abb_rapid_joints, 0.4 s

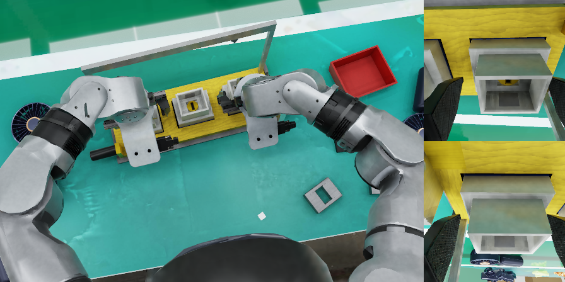R joints -66 -37 56 18 -64 -43 56, 349 -89 51, 41 3 -91, -8 100 0, 74. L joints -84 40 -82 32 32 -45 -58, 329 103 54, 16 2 -99, -7 100 0, 74. Camera 98 16 731, 24 -4 -97, -17 -99 0
T_ROB_R: MoveAbsJ [-65.9,-37.0,56.0,18.2,-64.2,-43.1,56.1], vmax, fine, tool0;
T_ROB_R: g_MoveTo 74.1;
T_ROB_L: MoveAbsJ [-83.9,40.4,-81.8,31.9,32.4,-44.7,-57.8], vmax, fine, tool0;
T_ROB_L: g_MoveTo 73.9;

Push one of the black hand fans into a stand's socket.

T_ROB_R: MoveAbsJ [-66.3,-41.2,52.5,10.2,-56.4,-43.1,64.1], vmax, fine, tool0;
T_ROB_R: g_MoveTo 75.0;
T_ROB_L: MoveAbsJ [-86.3,44.9,-80.0,25.4,25.7,-43.3,-64.9], vmax, fine, tool0;
T_ROB_L: g_MoveTo 75.0;
